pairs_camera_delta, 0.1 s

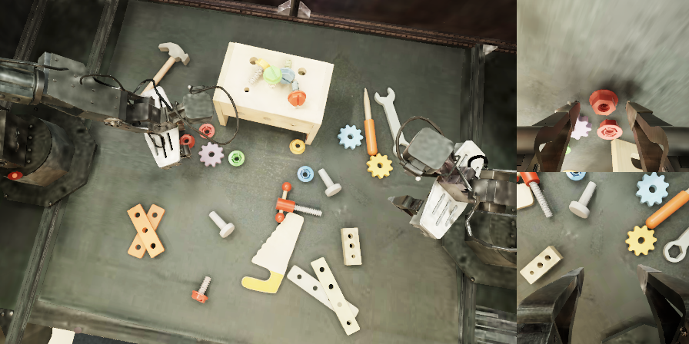R 250 25 576, -35 -2 94, 57 -80 19, 55. L -158 -69 706, 29 13 95, -27 -94 21, 51. Camera 695, 0 -22 -98

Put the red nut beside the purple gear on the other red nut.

R: position x=+0 y=+0 z=+0 rotation rx=+0.0 ry=-0.1 rz=+0.1 | L: position x=-1 y=+1 z=+4 rotation rx=+0.1 ry=-0.1 rz=-0.2 grip=-1
